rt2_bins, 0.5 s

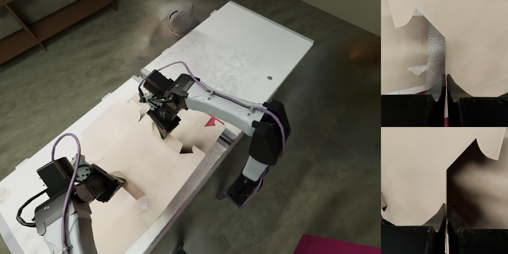R 340 -97 160, 25 42 -87, 8 -91 -42, 2. L 320 109 158, 29 -38 -88, 9 -90 42, 2. Camera 90 18 777, 29 -31 -91, -72 -69 0

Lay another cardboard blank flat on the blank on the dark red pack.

0 133 75 126 131 128 127 255 133 75 125 130 129 127 255
